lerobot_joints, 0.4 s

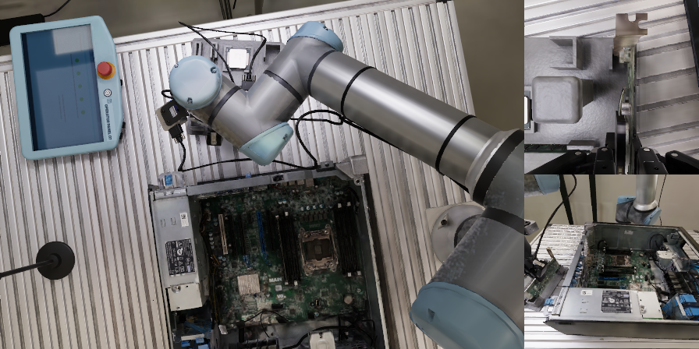R joints 41 -68 101 -120 -91 -35, 473 -352 91, -4 0 -100, 26 97 -1, 17. Camera 424 -163 1088, -1 -6 -100, -98 19 0
{"j1.pos": 40.7, "j2.pos": -68.3, "j3.pos": 100.8, "j4.pos": -120.0, "j5.pos": -91.0, "j6.pos": -34.9, "grip.pos": 19}

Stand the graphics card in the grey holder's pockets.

{"j1.pos": 40.7, "j2.pos": -67.0, "j3.pos": 101.8, "j4.pos": -122.3, "j5.pos": -91.0, "j6.pos": -34.9, "grip.pos": 7}
